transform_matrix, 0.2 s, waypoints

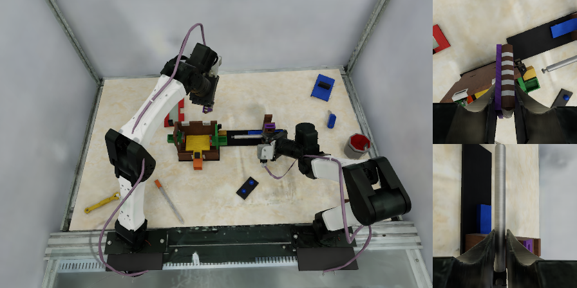R 337 -141 100, 52 77 -36, 58 -2 81, 13. L 402 50 226, 47 -24 -85, -36 -93 7, 16. Camera -194 7 963, 51 2 -86, -2 -100 -4
right matrix: -0.622 0.581 0.525 0.337 0.634 -0.020 0.773 -0.141 0.460 0.814 -0.356 0.100; gripper: 0.013
left matrix: 0.810 -0.355 0.467 0.402 -0.269 -0.932 -0.243 0.050 0.522 0.071 -0.850 0.226; gripper: 0.016

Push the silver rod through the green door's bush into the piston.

right matrix: -0.630 0.565 0.532 0.339 0.634 -0.021 0.773 -0.141 0.448 0.825 -0.346 0.104; gripper: 0.000
left matrix: 0.811 -0.355 0.466 0.402 -0.269 -0.932 -0.242 0.050 0.520 0.071 -0.851 0.226; gripper: 0.000
